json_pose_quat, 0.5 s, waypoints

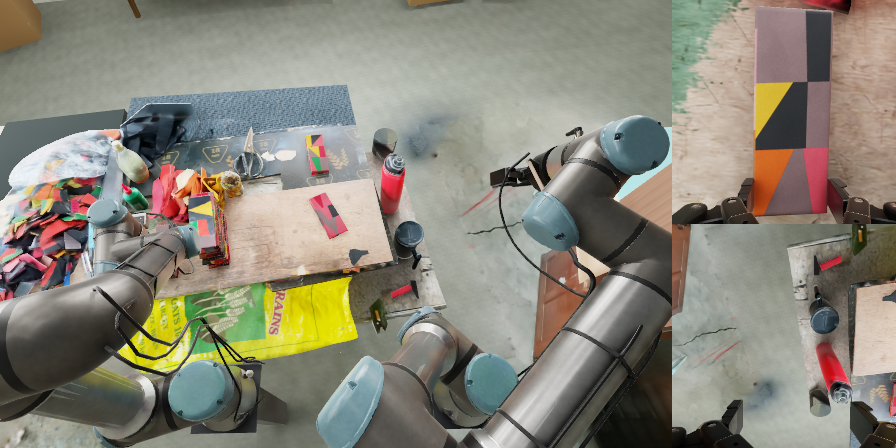R 371 -366 424, 46 0 -89, 1 100 1, 87. L 356 538 49, 0 0 -100, 16 -99 0, 63. Camera -83 24 1046, 50 -1 -86, -2 -100 0
{"right": {"position": [0.371, -0.366, 0.424], "rotation": [0.236, 0.008, 0.972, 0.004], "gripper": 0.087}, "left": {"position": [0.356, 0.538, 0.049], "rotation": [0.000, -0.997, -0.080, -0.002], "gripper": 0.063}}

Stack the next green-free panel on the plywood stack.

{"right": {"gripper": 0.088}, "left": {"position": [0.354, 0.539, 0.035], "rotation": [0.000, -0.997, -0.081, 0.000], "gripper": 0.030}}
